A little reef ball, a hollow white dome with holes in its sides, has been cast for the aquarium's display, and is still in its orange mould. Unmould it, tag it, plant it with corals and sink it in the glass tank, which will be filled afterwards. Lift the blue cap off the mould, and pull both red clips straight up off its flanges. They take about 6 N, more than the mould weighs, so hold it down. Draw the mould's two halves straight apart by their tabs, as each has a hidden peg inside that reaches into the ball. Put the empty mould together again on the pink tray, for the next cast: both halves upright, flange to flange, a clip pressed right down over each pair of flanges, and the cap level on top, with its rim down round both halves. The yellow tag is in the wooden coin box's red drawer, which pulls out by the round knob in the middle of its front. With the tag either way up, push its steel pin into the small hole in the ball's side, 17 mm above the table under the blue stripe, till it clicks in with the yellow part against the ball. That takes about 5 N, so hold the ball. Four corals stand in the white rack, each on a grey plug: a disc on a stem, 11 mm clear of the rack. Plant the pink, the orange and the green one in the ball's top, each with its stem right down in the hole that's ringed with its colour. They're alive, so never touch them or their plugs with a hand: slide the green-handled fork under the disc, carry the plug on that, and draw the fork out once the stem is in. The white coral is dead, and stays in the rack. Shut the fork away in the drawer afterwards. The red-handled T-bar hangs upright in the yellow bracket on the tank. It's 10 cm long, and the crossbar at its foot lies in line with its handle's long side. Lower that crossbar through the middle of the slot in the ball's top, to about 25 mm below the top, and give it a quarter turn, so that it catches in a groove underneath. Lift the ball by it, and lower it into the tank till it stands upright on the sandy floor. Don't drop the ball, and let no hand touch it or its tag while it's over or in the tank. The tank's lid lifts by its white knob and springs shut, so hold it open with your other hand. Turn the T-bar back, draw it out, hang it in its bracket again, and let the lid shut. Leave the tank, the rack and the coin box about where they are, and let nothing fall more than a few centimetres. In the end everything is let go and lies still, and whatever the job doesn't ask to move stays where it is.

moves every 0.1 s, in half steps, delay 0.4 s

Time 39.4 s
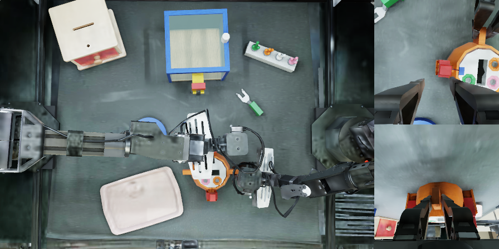C587 R533708225436577505490499400012 L512695243534594501493502600033

L512506493502504494500
L508512492502504494500
L504514493
L504512493
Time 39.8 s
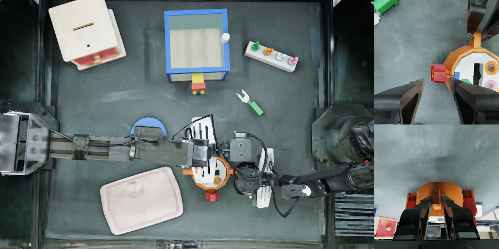C587 R533708225436577505490499400012 L513696241535594501495501600033

L504502493
L502496492
L502492492
L504490493
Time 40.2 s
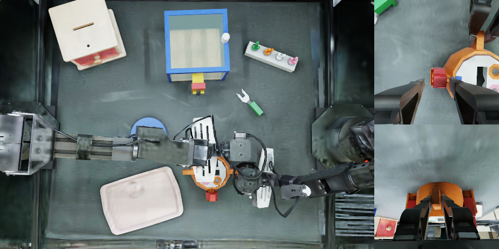C587 R533708225436577505490499400012 L515699241536593501496500600033

L504490493
L504490493
L504490493
L502490492
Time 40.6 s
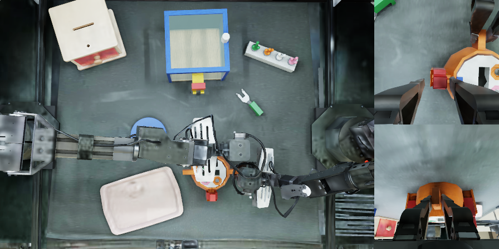C587 R533708225436577505490499400012 L515701241537593501496500600033

L504490495
L502492501
L502492501
L502492501
L502492501
L502492501
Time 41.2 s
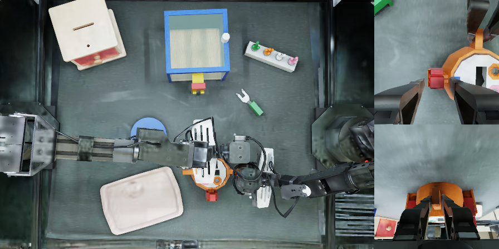C587 R533708225436577505490499400012 L515701240537593501497500600033

L502492501
L502494501
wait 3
L500500500498498499467
L502498501500500500467
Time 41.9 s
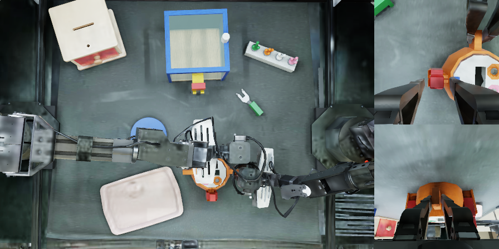C587 R533708225436577505490499400012 L515700240537593501497500600033

L499498502500500500481
L499500502500500500483
L499500502500500500483
L500502500499500502483
L500492500
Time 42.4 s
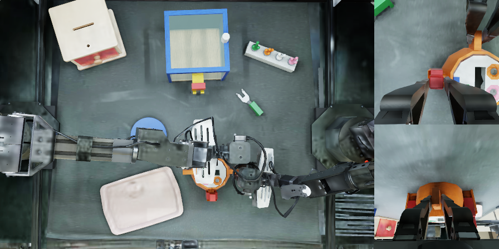C587 R533708225436577505490499400012 L515700240538593501497500600018

L500484500
L500472500
L502460501
L500438500
L499416502
L496412505
L492430508
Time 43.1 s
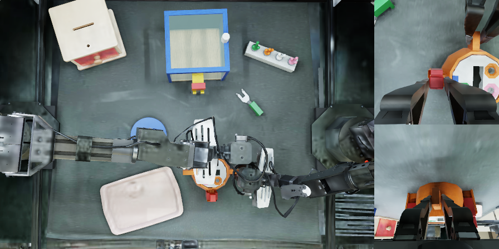C587 R533708225436576505491499400012 L515698240536593501497500600018

L473470522
L455500533
L432556549
L417592558499496502490
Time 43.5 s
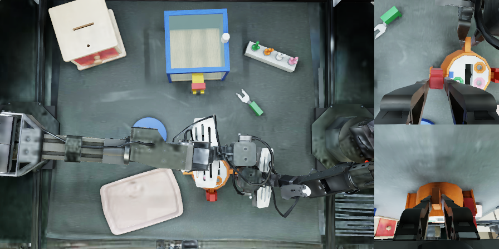C587 R533708225436576505491499400012 L514685240537593501497500600018

L421600552
L429592544
L453574528
L473562515
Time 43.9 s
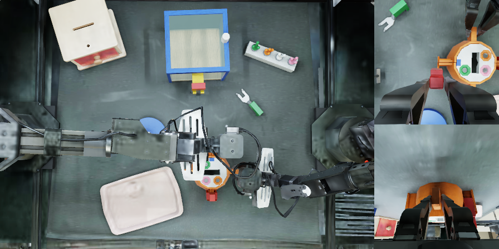C587 R533708225436576505490499400012 L506686246538592501498500600018

L486548504
L489542503
L489536503498498506490
L489534501500498508490
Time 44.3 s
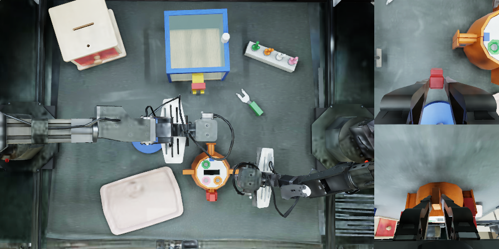C587 R533708225436576505490499400012 L497698252539592501497500600018

L489532503500498508490
L489530503500498508490
L489528503500498508490
L489528503500498508490
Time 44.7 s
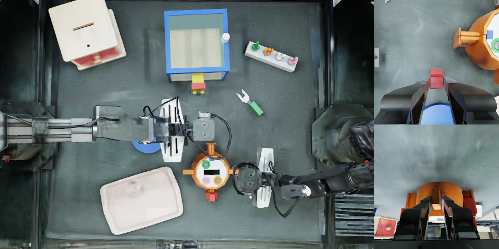C587 R533708225436576505490499400012 L497700253540591501497500600018

L491522502498498506490
L494514500
L496508501
hold
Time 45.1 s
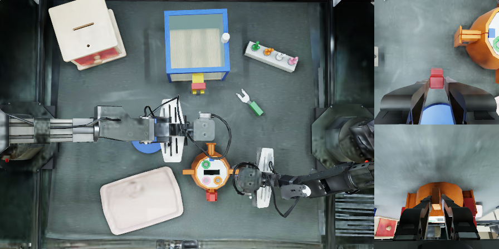C587 R533708225436576505490499400012 L497702253539592501497500600018

hold
hold
hold
L502500501500500500516
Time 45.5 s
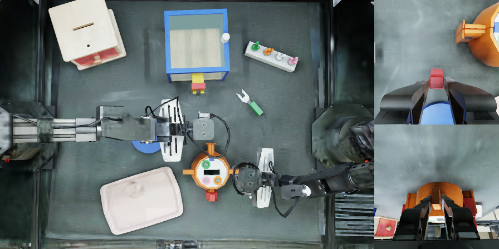C587 R533708225436576505490499400012 L496704253537593501497500600018

L500500500500500500516
L500500500500500500512
hold
hold
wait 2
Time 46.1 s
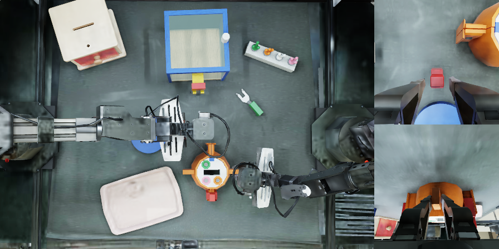C587 R533708225436576505490499400012 L496704253537593501496500600032

L500486500
L500476500
L508460486501500496500
L520444472501502490500
L538438438500504484500
L549442408502506480500
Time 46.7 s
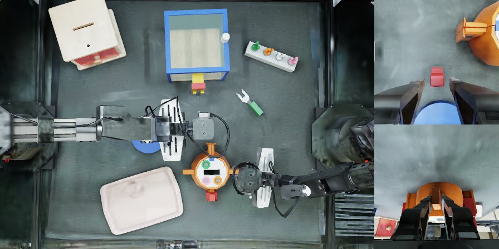C587 R533708225436577505490499400012 L495704253536593501496500600032

L560438384503506476500
L565436373503506474500
L568448368503508474500
L567464365503508476500
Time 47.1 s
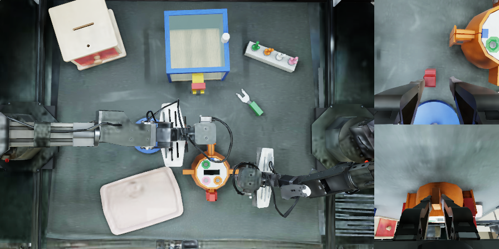C587 R533708225436577506490499400012 L496700250537593502494501600032

L561488378502506478500
L554504389502506478500
L541512422502506484500
L530508446501506488500
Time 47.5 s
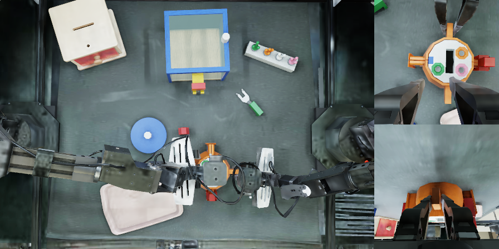C587 R533708225436577506490499400012 L508691227550586502496500600032

L518500472500504492500
L512492487
L509494490
L507504490
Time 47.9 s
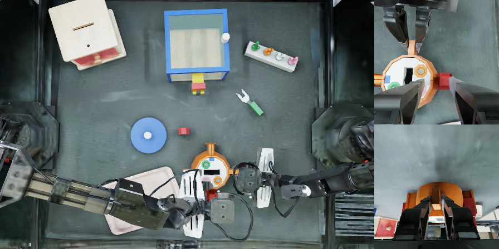C587 R533708225436577506490499400012 L515694210558581501498500600032

L507512491
L504520493
L502522492
L500518492
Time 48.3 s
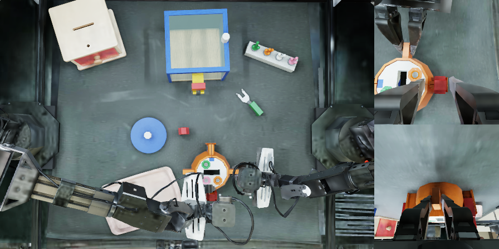C587 R533708225436577506490499400012 L516696209560580501498500600032

L500508494
L498504493
L500498494
L498498491
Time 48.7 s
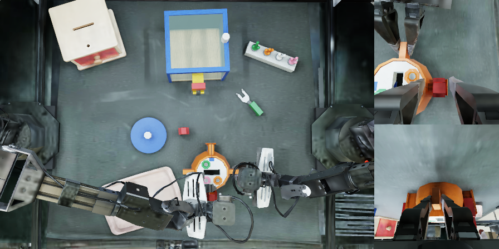C587 R533708225436577506490499400012 L517699209560580501498500600032

L498496493
L500496494
L500498494
L500498494
L500496494
hold
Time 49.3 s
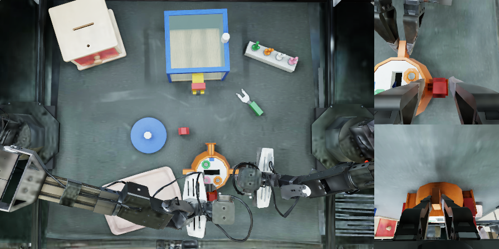C587 R533708225436577506490499400012 L517700209560580501498500600032

hold
hold
hold
L499498502500500500468
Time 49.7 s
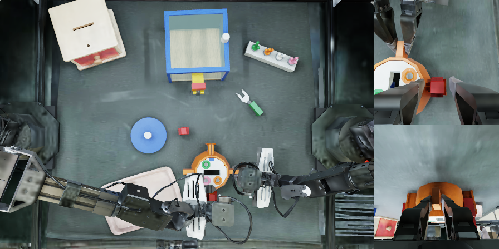C587 R533708225436577506490499400012 L517700208561579501499500600032

L500498500500500500468
L499498502500500500481
L499498502500500500483
L500498500500500500483
L500498500500500500483
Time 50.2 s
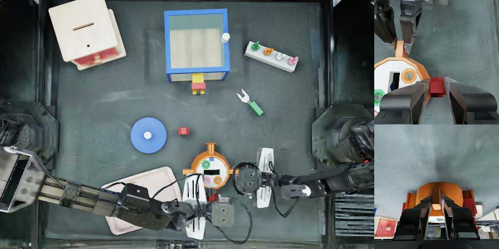C587 R533708225436577506490499400012 L517700208561579501499500600019

L499490502
L500480500
L500468500
L502454499
L504426499
L507402498
L507396491496496493490
R501502502 L508392486494494490490
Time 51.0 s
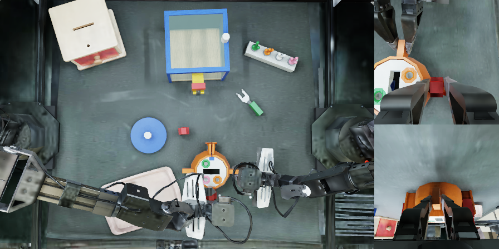C587 R533708225436577506490499400012 L516700208559580501499499600018

R503504503 L503408459495484488490
R505506504 L499422431494472486490
R507508504 L491462406496466486490
R510512509 L485504384495464488490
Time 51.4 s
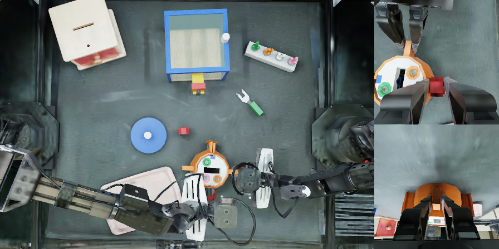C587 R532707225435576505490498401012 L515695210555583504498497600018

R510514515502504494490 L479544382496474493490
R509512521501506496490 L471572382495484496490
R508508523501508496490 L471566396496496499490
R504504524501510498490 L470556406
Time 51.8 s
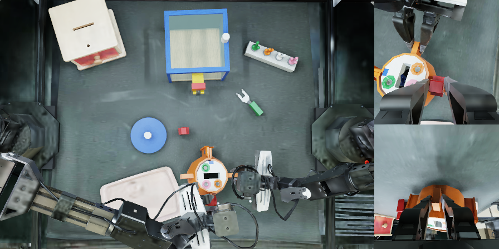C587 R532706222434575503494498400013 L516690206556581516475498597019

R501502525500510500490 L471552419495508503490
R501502527500510500490 L470552423495510503490
R499500527500512500490 L468550422495510505490
R500500529500512500490 L469550425494512507490
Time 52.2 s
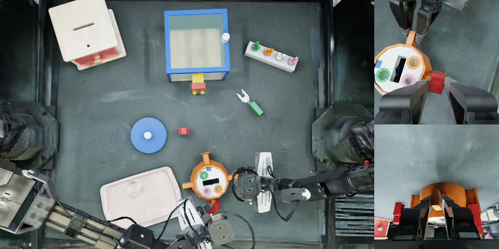C587 R533708221436577501496499400013 L517697200556579525460499592019

R498502529500512500490 L467550424496512507490
R498502529500512500490 L467550426496512507490
R498500529500512500490 L466550428496512507490
R498502529500512500490 L465552426496512507490
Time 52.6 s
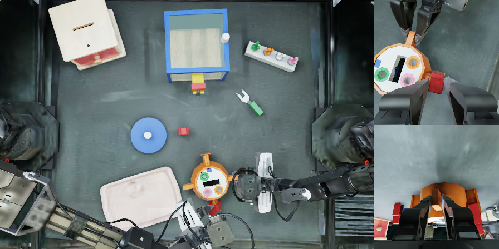C587 R533708221436577501497498400013 L517697199558577526459500591019

R498502529500512500490 L465550426496512507490
R498500529500512500490 L467550426495512509490
R498500529500512500490 L470544437496516507490
R498500529500512500490 L473540447496522507490
R498500529500512500490 L478530461496528507490
R498500531500512500490 L480524474498532508490
R498500531502512501490 L483518487498530508490
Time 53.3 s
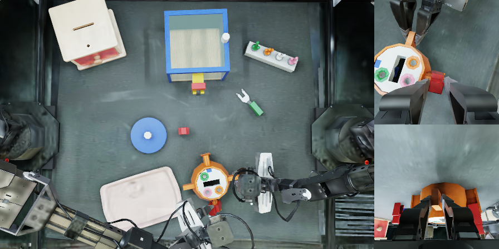C587 R533708221436577501497498400013 L517697199558577526459500591019

R498502531502512501490 L487510501498528506490
R498502529502510501490 L490504512500526506490
R496500528502508501490 L496494522501524504490
R497500526502508501490 L501488532499522502490
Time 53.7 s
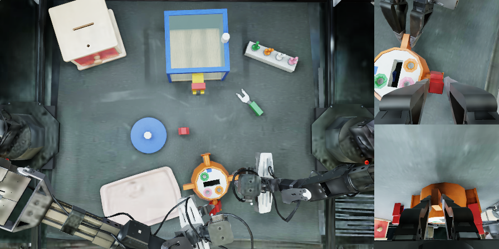C587 R533708221436577501496498400013 L517698199561578518471501596019

R498500522502508501490 L508482540500520500490
R499500518 L510476538501518498490
R501502513 L514472539501516496490
R499500510 L514474533499508496490
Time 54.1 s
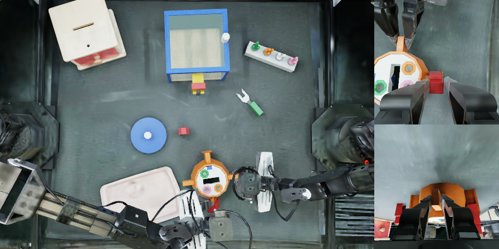C587 R533708222436577502494498400013 L516698202560580508487500599019

R500500508 L515474527500502494490
R500500506 L516464525500500494490
R500502506 L514454523502500494490
R500502506 L517440521500498492490
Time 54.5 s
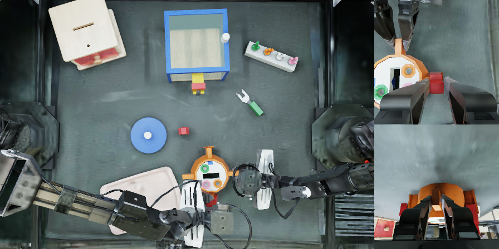C587 R533708224436577504491498400013 L515697205558581501498500600019

L518430518500498492490
L520420512499498489490
L520412510497500487490
L521402506497500487490
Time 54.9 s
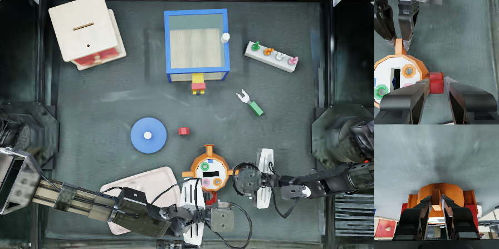C587 R533708225436577505490499400012 L515697206557582501499499600019

L518406503497500487490
L512434508498498493490
L509446505
L509460507
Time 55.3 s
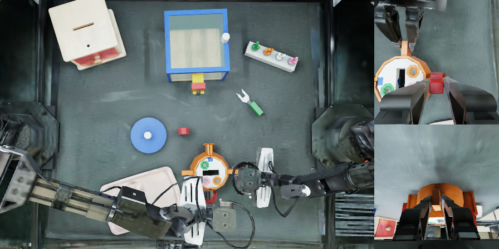C587 R533708225436577505491499400012 L514694208556583502498498600019

L509470507
L509474507
L509476507
L505486495499496496490
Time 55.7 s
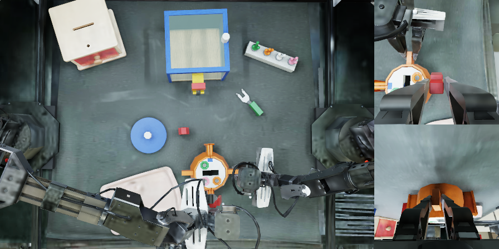C587 R533708225436577505491499400012 L516683208559581502498499600018

L500498484499490496490
L489520451499476498490
L479536419500466500490
L475570406501466504490
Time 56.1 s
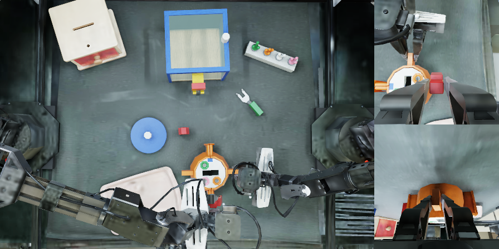C587 R533708225436577505491499400012 L516681208559580502498500600018

L475594410503468505490
L484600439505476504490
L490600462505482504490
L495580482504490501490
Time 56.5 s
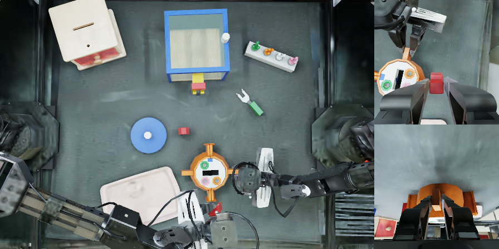C587 R533708225436577505491499400012 L515683200560579510480503598018

L498564493
L499546498
L494542498505502504490
L492534500505502505490
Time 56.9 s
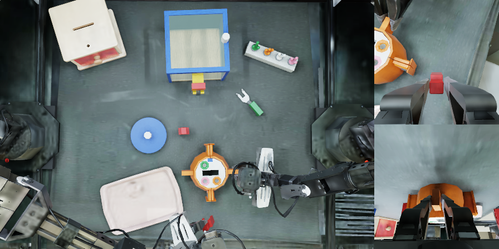C587 R533708225436577505491499400012 L512697190557580519465503594018

L490528499
L490524499
L492524500
L490524499
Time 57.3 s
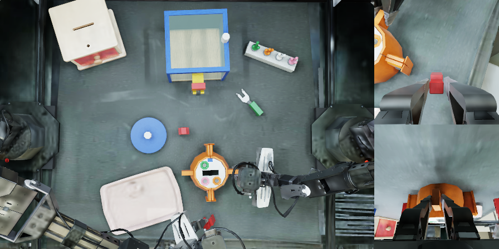C587 R533708225436577505491499400012 L513701189558579520464503593018

L492524500
L492518500
L494510498
L497504497
hold
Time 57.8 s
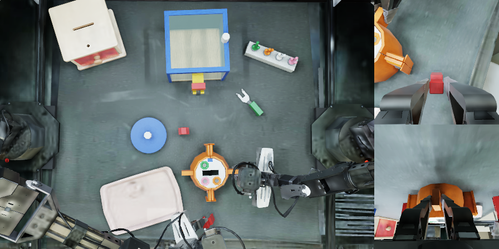C587 R533708225436577505491499400012 L513703189557580520464503593018

hold
hold
L503502503492498521490
L507504506484498543490
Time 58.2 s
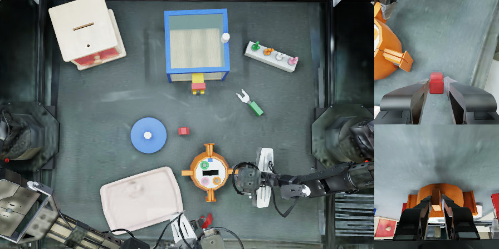C587 R533708225436577505491499400012 L512705189556580520464501593018

L509504511484496535490
L509506511489494518490
L505504505495496505490
L506502502
L504500501
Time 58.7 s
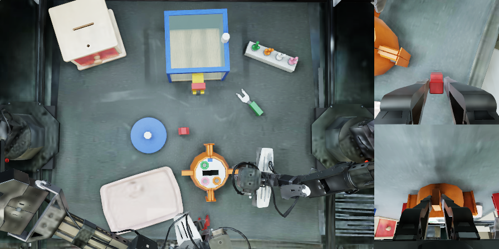C587 R533708225436577505491499400012 L512705188547587517466499594018

hold
hold
hold
hold
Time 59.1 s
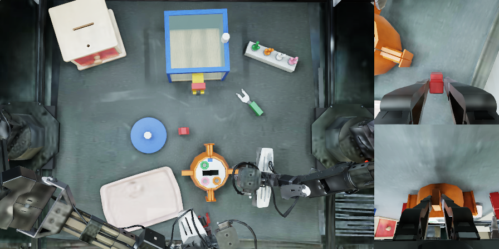C587 R533708225436577505491499400012 L512705190540590515464500593018

hold
hold
hold
hold
R501500498501498498515 L500502500500500500519
